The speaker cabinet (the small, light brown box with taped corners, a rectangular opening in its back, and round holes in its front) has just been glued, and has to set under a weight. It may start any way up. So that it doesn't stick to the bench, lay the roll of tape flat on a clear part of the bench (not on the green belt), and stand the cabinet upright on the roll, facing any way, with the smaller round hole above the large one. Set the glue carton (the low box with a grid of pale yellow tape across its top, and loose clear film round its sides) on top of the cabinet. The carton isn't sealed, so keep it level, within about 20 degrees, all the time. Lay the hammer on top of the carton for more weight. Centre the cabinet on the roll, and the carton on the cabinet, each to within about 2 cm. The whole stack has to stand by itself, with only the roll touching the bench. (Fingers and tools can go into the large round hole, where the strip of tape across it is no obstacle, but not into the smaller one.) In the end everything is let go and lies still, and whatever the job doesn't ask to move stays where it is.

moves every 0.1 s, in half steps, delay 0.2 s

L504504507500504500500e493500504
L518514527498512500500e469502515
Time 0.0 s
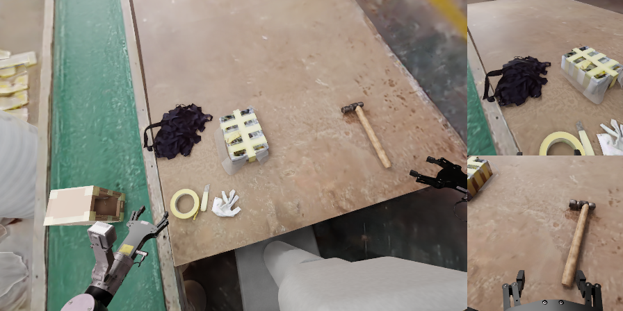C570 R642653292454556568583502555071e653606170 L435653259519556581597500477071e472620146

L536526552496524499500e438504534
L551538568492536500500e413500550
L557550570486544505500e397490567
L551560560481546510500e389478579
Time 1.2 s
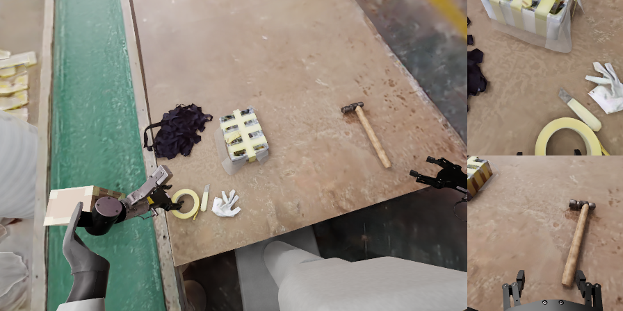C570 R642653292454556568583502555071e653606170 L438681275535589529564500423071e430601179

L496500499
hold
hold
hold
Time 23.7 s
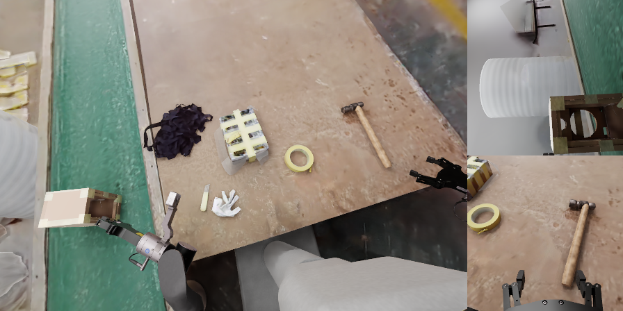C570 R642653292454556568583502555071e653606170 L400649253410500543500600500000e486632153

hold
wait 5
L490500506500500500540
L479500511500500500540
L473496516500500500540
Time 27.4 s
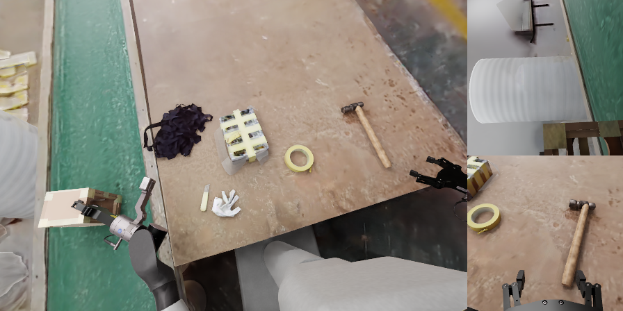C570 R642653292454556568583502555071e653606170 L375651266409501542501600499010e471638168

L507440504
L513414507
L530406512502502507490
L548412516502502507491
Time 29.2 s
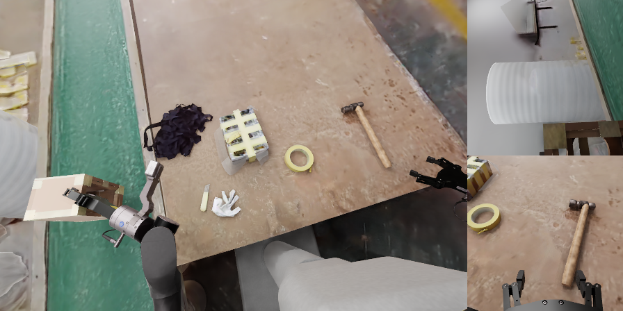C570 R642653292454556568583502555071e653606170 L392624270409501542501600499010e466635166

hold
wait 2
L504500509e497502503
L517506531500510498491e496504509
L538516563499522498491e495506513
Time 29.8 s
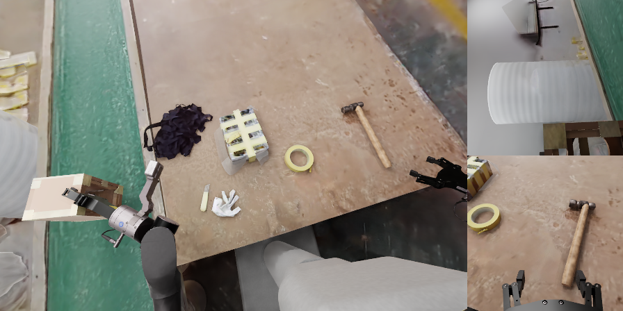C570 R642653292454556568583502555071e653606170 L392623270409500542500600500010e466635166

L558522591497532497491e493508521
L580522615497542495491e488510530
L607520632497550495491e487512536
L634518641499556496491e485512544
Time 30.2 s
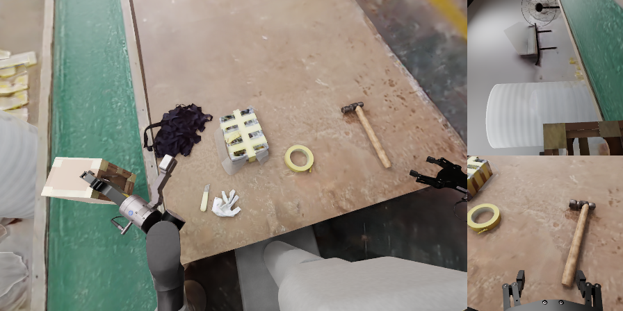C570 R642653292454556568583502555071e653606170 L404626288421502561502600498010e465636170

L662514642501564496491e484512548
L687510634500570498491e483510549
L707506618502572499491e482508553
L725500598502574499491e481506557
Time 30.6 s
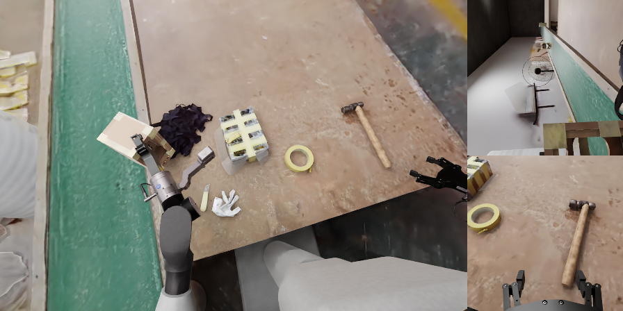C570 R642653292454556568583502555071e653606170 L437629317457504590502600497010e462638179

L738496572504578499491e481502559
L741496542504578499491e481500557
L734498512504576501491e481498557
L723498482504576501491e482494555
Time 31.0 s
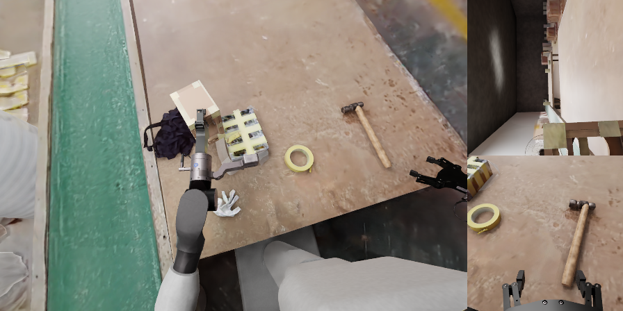C570 R642653292454556568583502555071e653606170 L486629332513501599501600499010e458639190

L704500459502574500491e482492553
L680504440502568500491e485490550
L654506428502562500491e487490544
L630510419500556500491e488488540
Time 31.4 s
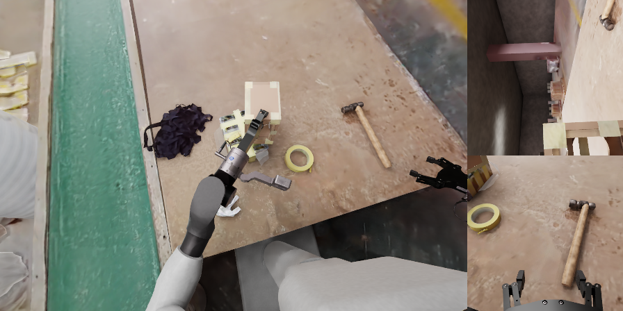C570 R642653292454556568583502555071e653606170 L529629324562499578499600501010e454637200

L604510421498550500491e489488536
L580510429496542499491e490490532
L558508440496534499491e494492525
L540506456498524500491e496494517
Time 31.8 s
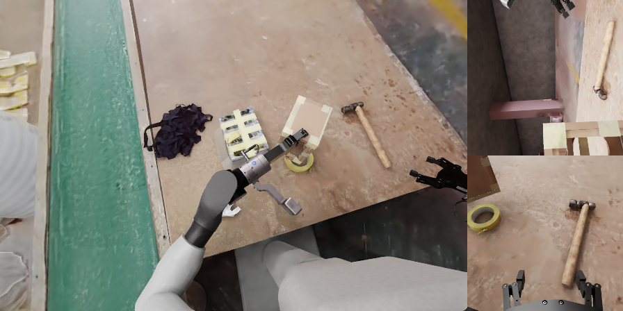C570 R642653292454556568583502555071e653606170 L552631307587500550499600501010e452635207

L523502475499514498491e497496512
L508498492497506497491e499498504
hold
hold
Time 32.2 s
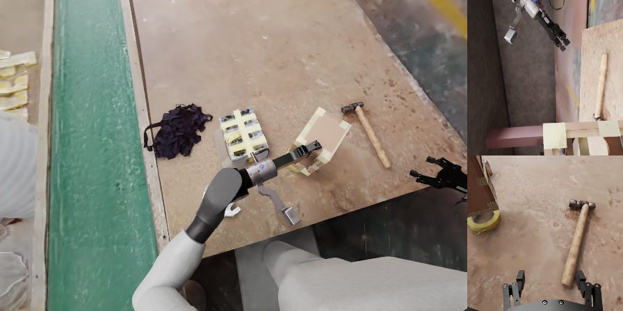C570 R642653292454556568583502555071e653606170 L557632301592501539499600501010e451634210

hold
hold
hold
hold
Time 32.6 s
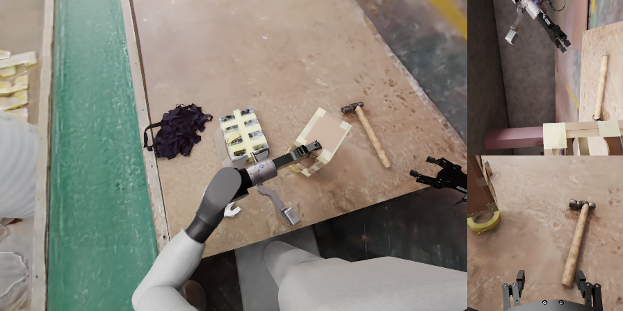C570 R642653292454556568583502555071e653606170 L557632301592501539499600500010e451634210

hold
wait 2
L500512500
L500522502
L502526500
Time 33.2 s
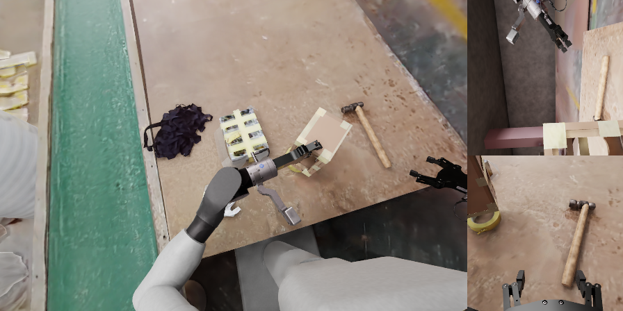C570 R642653292454556568583502555071e653606170 L557632301592500539499600500010e451634210

L502524499
L503516497
L503514497
L503516497
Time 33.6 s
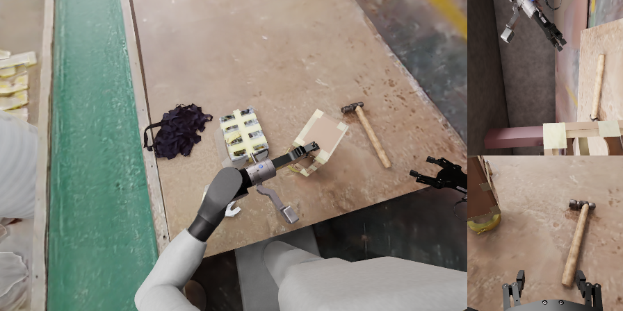C570 R642653292454556568583502555071e653606170 L557636302592501539499600500010e452635210

L503518497
L501518496
L501514496
L502514499
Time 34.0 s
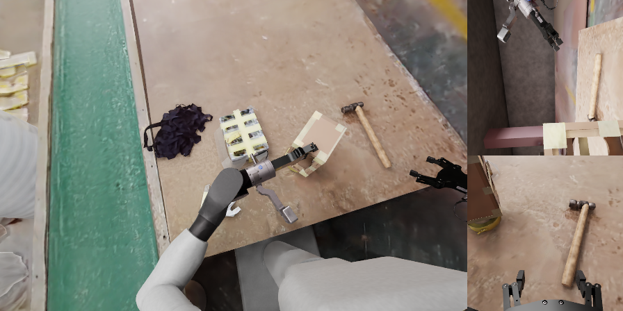C570 R642653292454556568583502555071e653606170 L557639302592501539499600500010e453635210

L503512497
L503508497
L503508497
L503510497
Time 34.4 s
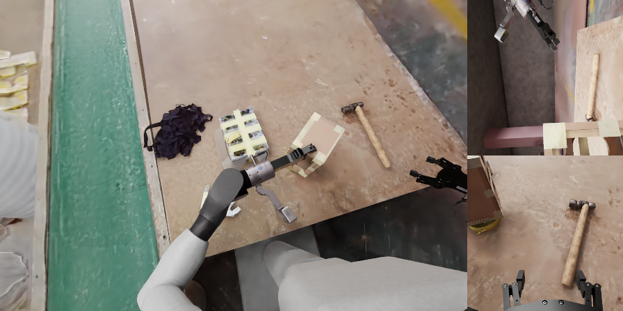C570 R642653292454556568583502555071e653606170 L557641303592501539499600500010e453636210

L501510496
L501510494
L503512495
L503510495
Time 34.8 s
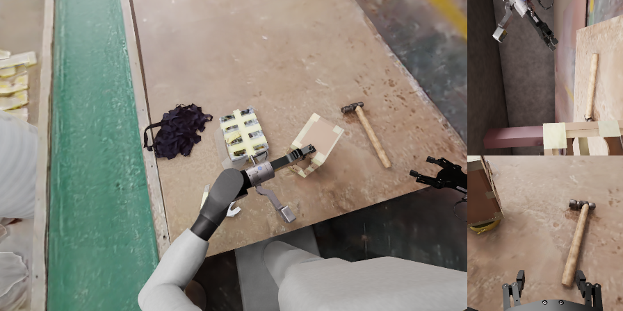C570 R642653292454556568583502555071e653606170 L557642303592501539499600500010e454636210

L503510497
L503510497
L503512495
L501510494
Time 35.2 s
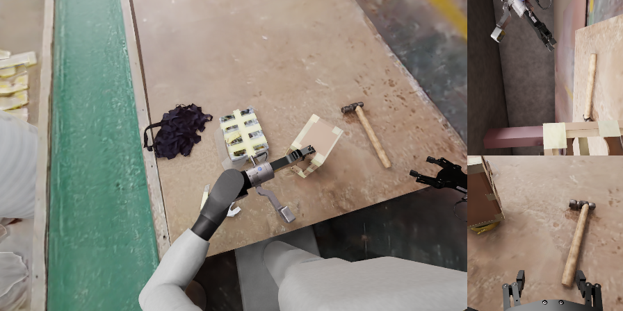C570 R642653292454556568583502555071e653606170 L557644303592501539499600500010e454636210

L501508494
L503504497
L503502497
L503502497
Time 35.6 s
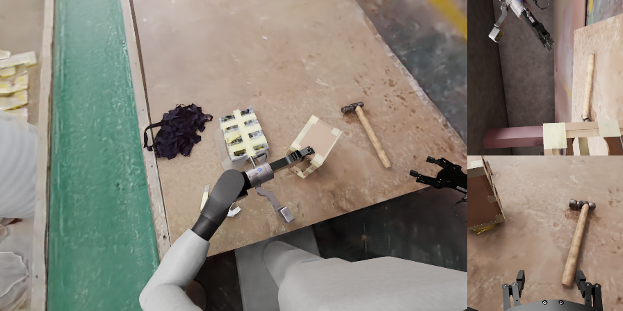C570 R642653292454556568583502555071e653606170 L557645303592501539499600500010e454636210

L501502496
L501502494
L501502496
hold
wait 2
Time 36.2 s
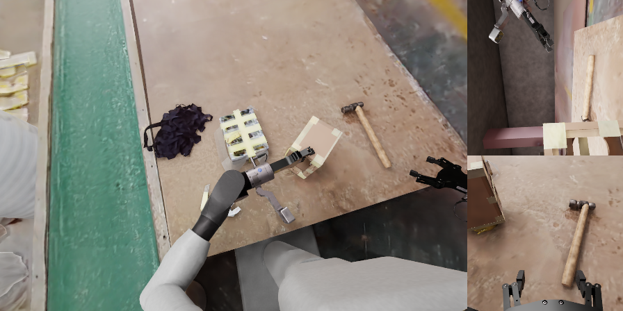C570 R642653292454556568583502555071e653606170 L557646302592500539500600500010e454637210

L498502500
L494504500
L495506503
L497508503
L498506501500498500540
L500504502500498500540
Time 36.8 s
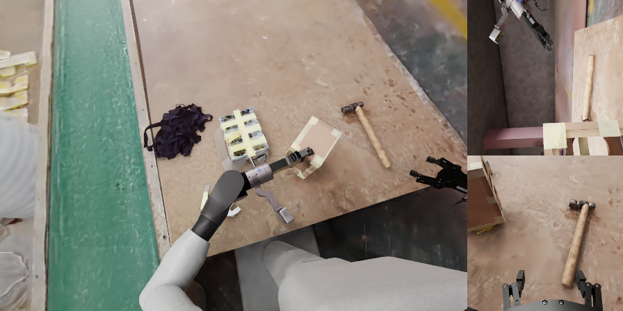C570 R642653292454556568583502555071e653606170 L557646302592500538500600500010e454636210

L500508502500500502538
L498512501499500504518
L498514501499500504506
L498510501
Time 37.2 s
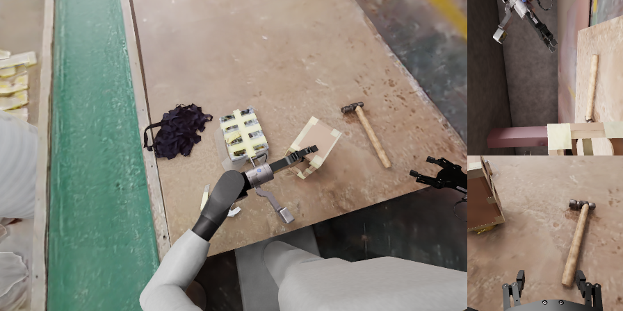C570 R642653292454556568583502555071e653606170 L557645302592498539501600501053e454637210

L500506502
L500504500
L498502500
L497502497
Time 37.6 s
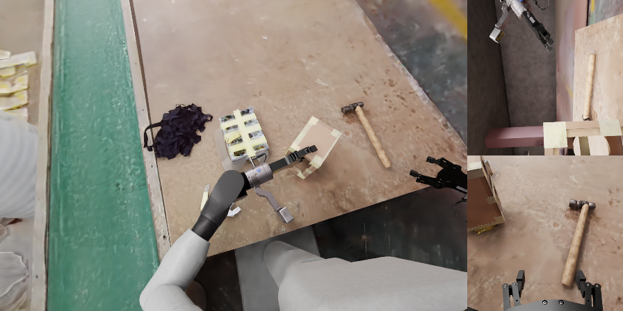C570 R642653292454556568583502555071e653606170 L556646302592500539500600501054e454636209

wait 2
L487500495
L476500490
L472500489
L478500488
L478500488
L476500490
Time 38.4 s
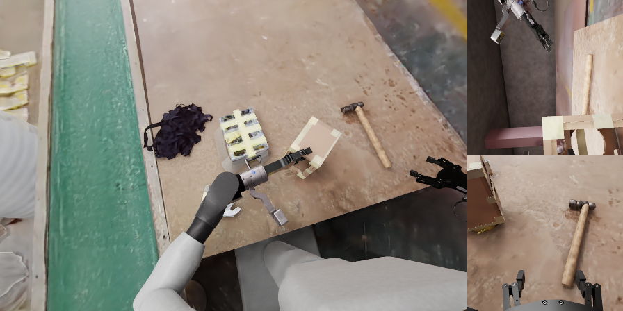C570 R642653292454556568583502555071e653606170 L552646300592500539500600501054e451635207

L476500490
L480500491
L485500492
L468474486498500500516
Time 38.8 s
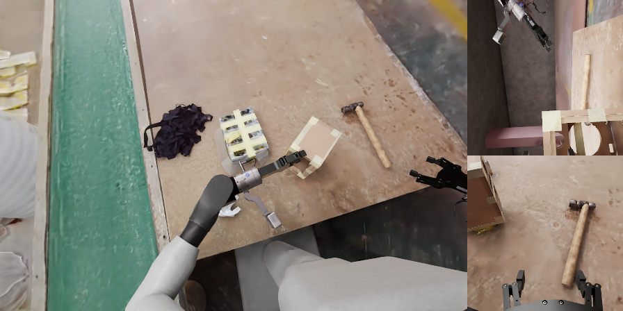C570 R642653292454556568583502555071e653606170 L547646298592500539500600501054e447632205

L448448479498500500516
L462468486501500502511
L489494493
L501500496
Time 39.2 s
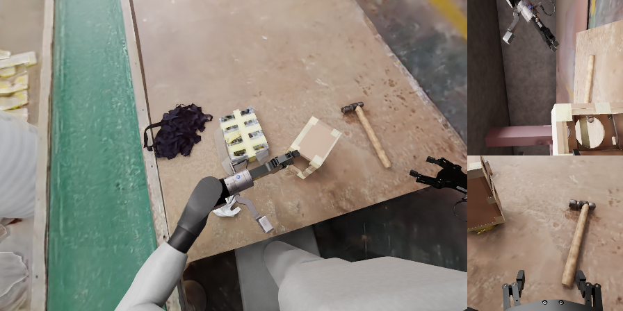C570 R642653292454556568583502555071e653606170 L540640296592500539500600500069e443628202

hold
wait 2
L492506508498496500500e500500498
L470518538491486504500e498498501
L435538577479474509500e496494507
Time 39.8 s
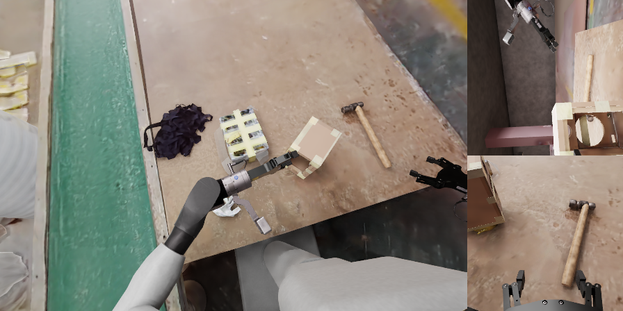C570 R642653292454556568583502555071e653606170 L540640296592500539500600500069e442627202

L402552603472464512500e493492513
L372562614464456512500e490490514
L353570607456452510500e490488516
L343568592451454506500e490486516
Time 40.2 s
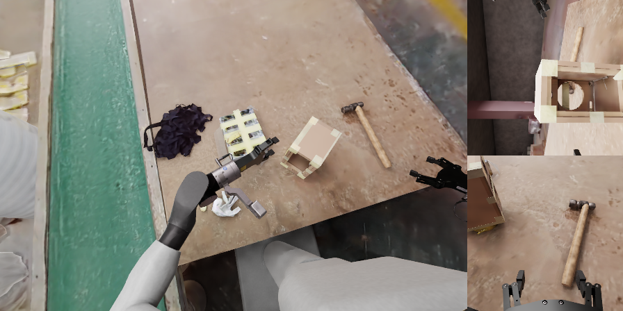C570 R642653292454556568583502555071e653606170 L522651314579517559496597477069e441626203

L344564570448456501500e489486518
L356552548450460496500e490486516
L378542525453468490500e490488514
L402528511462474488500e493488513
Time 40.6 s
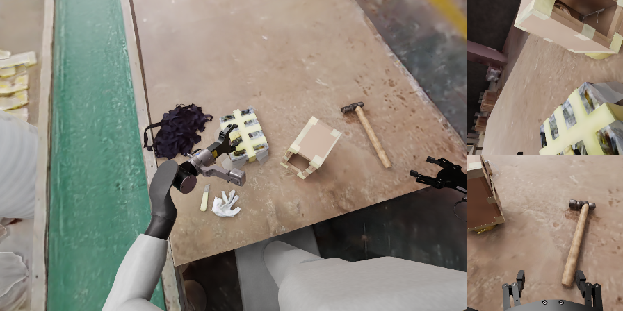C570 R642653292454556568583502555071e653606170 L491666328559543569509581442069e439623206

L431514503472482489500e494492509
L461506500483490494500e496494507
L483500504494496499500e499498504
L495498503
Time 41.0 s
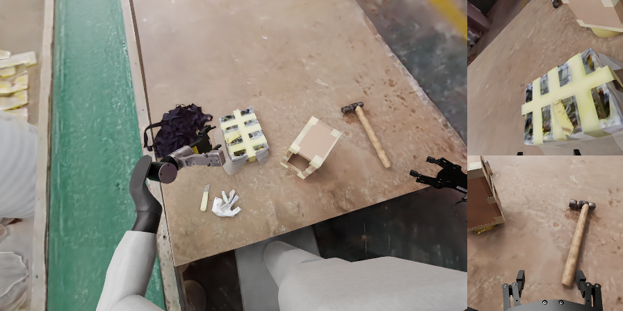C570 R642653292454556568583502555071e653606170 L477670329553554565523565427069e438621208

L497496503
L499496504
L499498504
hold
R500502502e500504502
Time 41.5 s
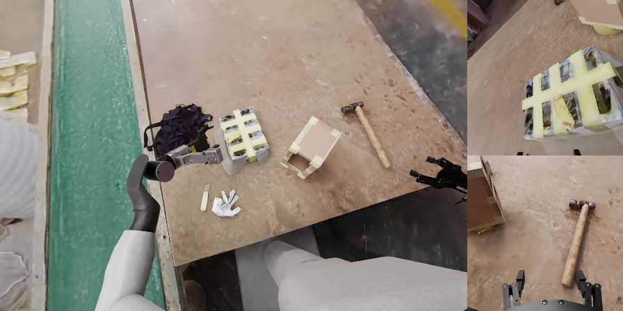C570 R642653292454556568583502555071e653606170 L476670329553554565523564427069e438621208

R496506507502500500500e499512506
R490510516503498503500e495526513
R483516525505496503500e493540521
R477518535507496504500e489550528
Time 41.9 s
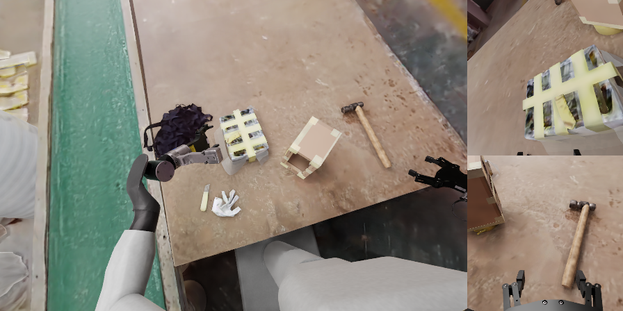C570 R641654293453556569583502556071e652609172 L476670330553554565523564427069e438621208

R466520543509494506500e486560538
R456522553511490507500e484566548
R445522562513488505500e481570559
R432518572513486505500e478572571
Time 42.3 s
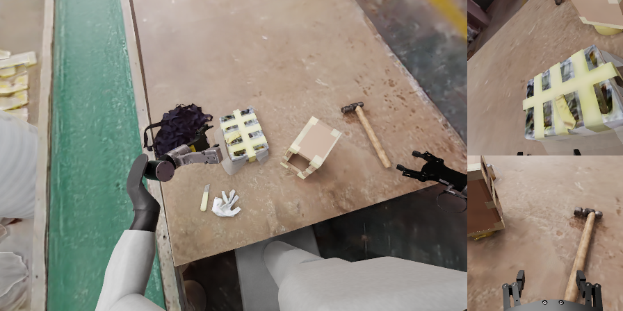C570 R635659301448551569580501560071e650620179 L476670330553554565524564427069e438621208

R418512580513482505500e475570582
R406504588516478504500e472566594
R397496592516476500500e470558602
R388486593517474498500e468550610
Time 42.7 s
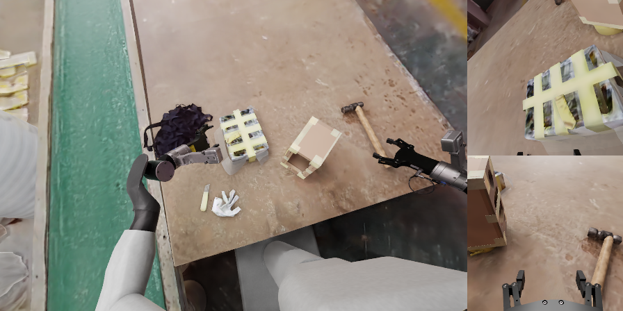C570 R620664316438544565571496570071e645633195 L476670330553554565524564427069e438621208

R380474593518472494500e467540615
R378464591519470490500e466528619
R379454587521468489500e467514622
R384448582522470485500e467502622
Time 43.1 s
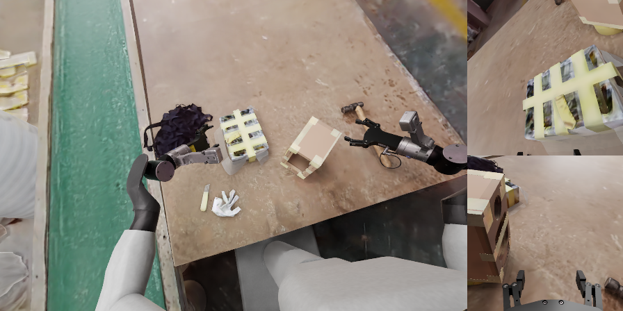C570 R596661333429541557555484582071e639641217 L476670330553554565524564427069e438621208

R390444575521472481500e466492617
R398438569522472479500e468482612
R408436563520476478500e469474606
R422436557520478476500e472468594
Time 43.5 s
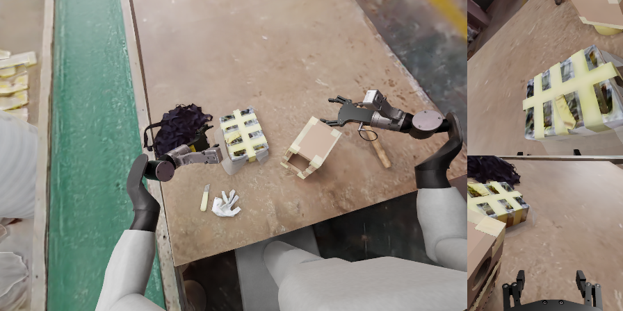C570 R574652348424544547534465587071e632640239 L476670330553554565524564427069e438621208

R434440549520480476500e475464582
R446444544518484478500e480464571
R456452536515488481500e483466560
R466458529514490485500e487470544
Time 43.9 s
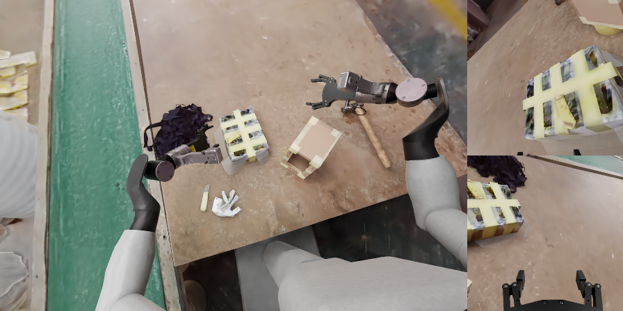C570 R561641359426552543514449585071e628634256 L476670330553554565524564427069e438621208

R479470519509494488500e490478532
R487482511506496493500e493486519
R493492504e496494507
hold
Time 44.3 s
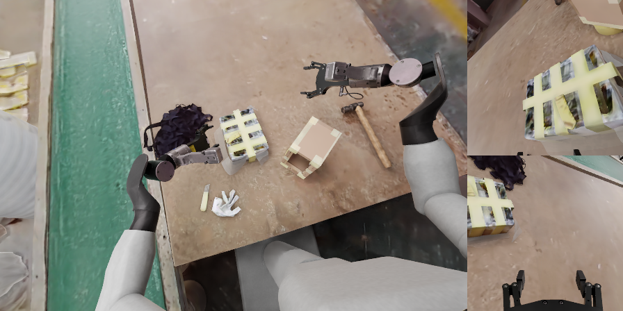C570 R556635363428555543506443582071e625630263 L476670330553554565524564427069e438621208

hold
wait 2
R488508497496498499500e495498505
R459532490489492495500e486492515
R423560477479484493500e472482528
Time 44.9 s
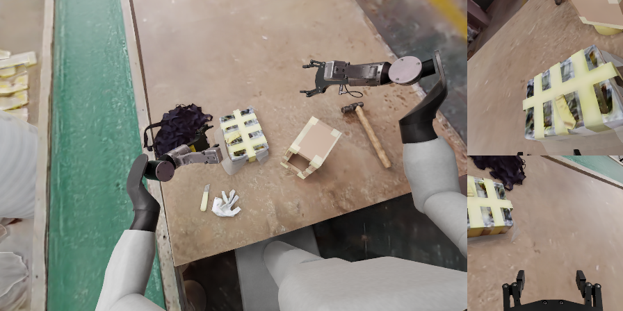C570 R555635363428555542505443582071e624628265 L476670330553554565524564427069e438621208

R396580462472480487500e459474539
R394596453470478480500e451464546
R406604447469476474500e445454548
R434604450469480466500e443448547
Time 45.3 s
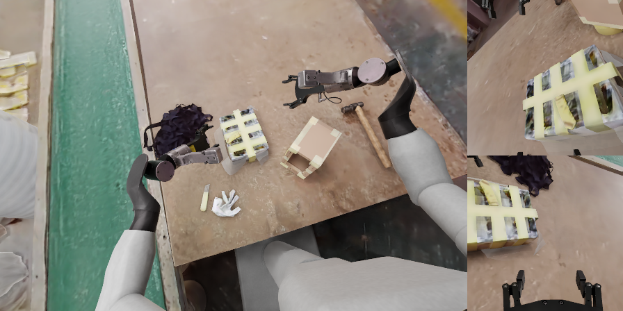C570 R537652355430568521488460591071e617624271 L476670330553554565523564427069e438621208

R465592460475486461500e444444544
R495576478483492461500e452446535
R518558494490496465500e460452527
R526536504495500472500e468462519
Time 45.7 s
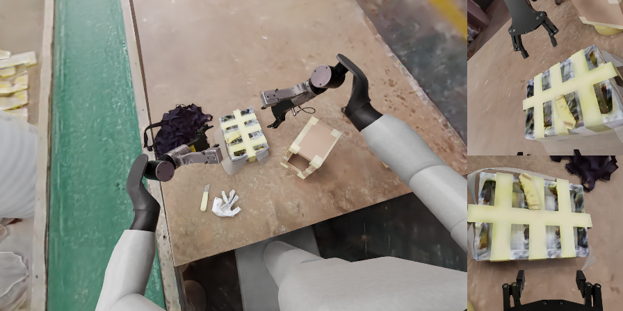C570 R528672346449586500471483594071e607614279 L476670330553554565523564427069e438621208

R521518505498502483500e481476512
R507504504500500494500e493488504
R502502500
R500500500
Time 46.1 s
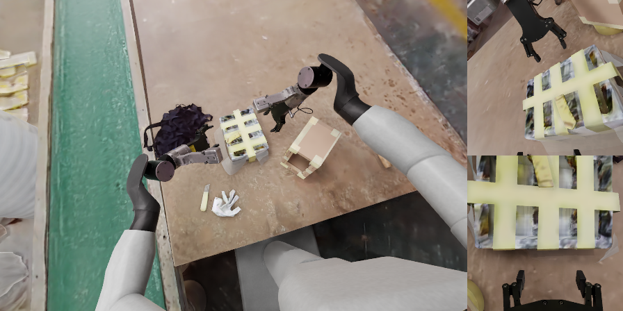C570 R532677347461592497469489594071e602609282 L476670330553554565523564427069e438621208

hold
hold
R496504499 L502510499500498500460
R492510498 L506522500500498500460
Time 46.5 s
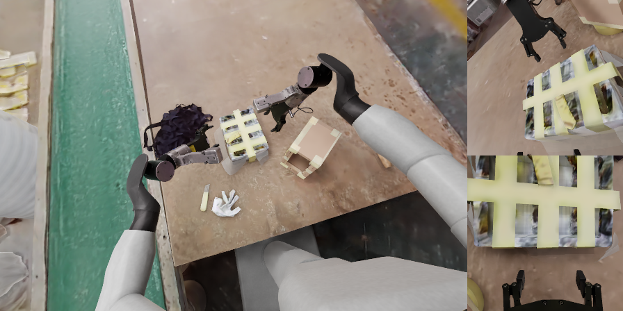C570 R532677347461592497468489594071e602608283 L476670330553554565523564427069e438622208

R491514496 L509532498499500498460
R491516496 L511534497499500498466
R491518494e493490504 L509532498498498500478
R493516494e497488505 L509526498498500500492
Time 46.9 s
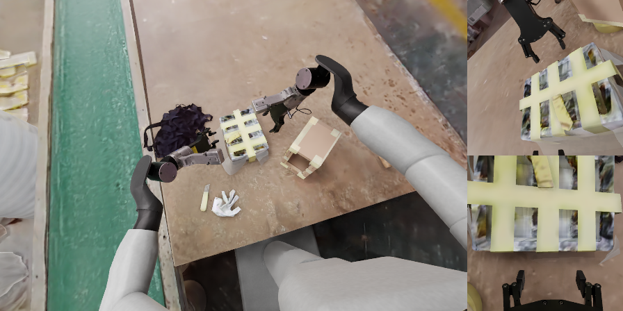C570 R531679347461592497468489594071e601608283 L477674330553554566524565428013e439623209

R501514502 L511528499
R498516501 L512528501
R494510499 L510518501
R493514496 L510516502
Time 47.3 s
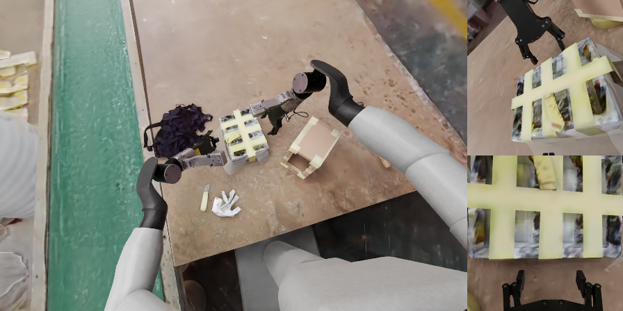C570 R529682346461592497468489594071e599607283 L479680330553554565524564427001e441625210

R491520496 L511520505
R493514494e487492503 L516524504
R499506498e495488505 L516522504
R499506504 L519518505
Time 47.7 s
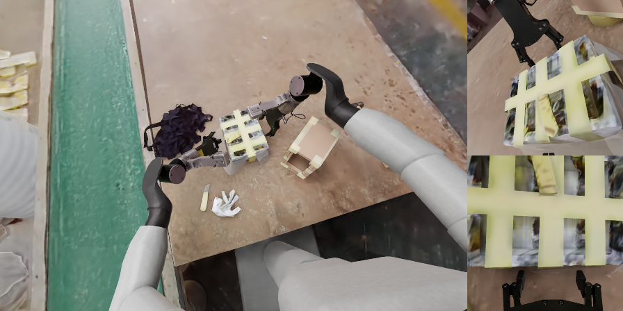C570 R526685344460592496468490594071e597607283 L481683331553554565524564427001e443627211

R488508499 L521514505
R479504493 L521506505
R481502493 L521502507
R477502492 L525498508
